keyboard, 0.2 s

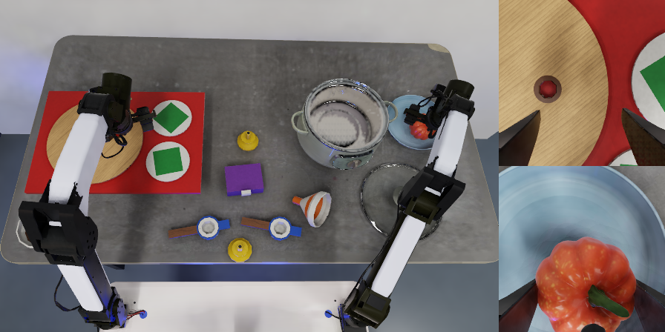R 565 950 534, 16 93 32, 91 -1 -42, 74. L -292 843 450, -11 94 32, 95 0 32, 67. Camera 993, 3 92 38, 100 -3 0

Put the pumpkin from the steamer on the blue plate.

R> f5 w1 k1 x14 L> x1
